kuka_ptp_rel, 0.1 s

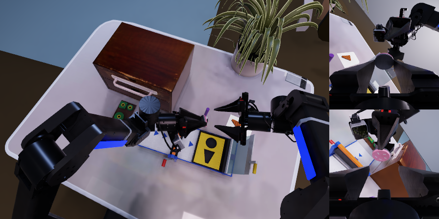R joints -1 139 122 -78 -67 28, 459 -112 268, -7 93 -37, 63 33 70, 57. L joints -26 128 64 64 43 138, 438 -65 257, 37 -93 -10, -61 -32 73, 39. Camera 225 -25 803, 36 14 -92, 32 -95 -2

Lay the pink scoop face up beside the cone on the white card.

R: PTP_REL {A1 0.06, A2 -0.27, A3 -0.40, A4 0.33, A5 0.07, A6 0.26}
R: GRIP(57.3)
L: PTP_REL {A1 0.01, A2 0.16, A3 0.11, A4 0.23, A5 0.06, A6 -0.32}
L: GRIP(28.2)
